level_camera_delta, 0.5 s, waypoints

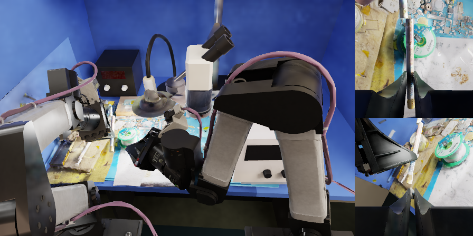R -138 462 448, -64 7 76, 57 71 42, 5. L -209 469 513, 18 67 72, 96 -29 4, 9. Camera 557, -3 63 77, 100 4 0

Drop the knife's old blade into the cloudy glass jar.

R497506506500499493495 L441543490483526554491
